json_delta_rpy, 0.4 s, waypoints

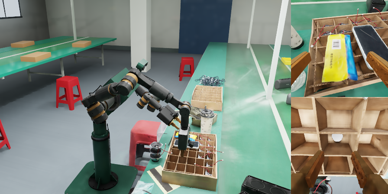R 682 -429 120, 0 -1 -100, -1 -100 1, 35. L 630 -163 155, 81 -16 -57, -19 -98 0, 72. Base. Camera 775 -1674 897, -22 91 -34, 97 24 0

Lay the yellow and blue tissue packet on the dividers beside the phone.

{"done": true}
